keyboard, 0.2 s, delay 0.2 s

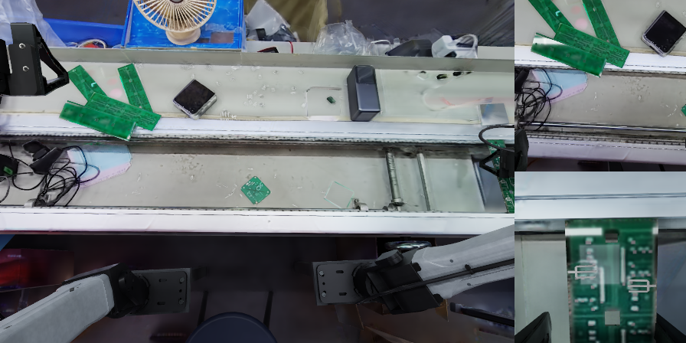R 602 577 214, -2 95 32, 100 3 -1, 61. L -281 264 203, -3 90 44, 100 0 6, 98. Camera 682, 3 95 31, 100 -3 0

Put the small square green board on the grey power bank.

R> a12 r26 s1 e1 z22
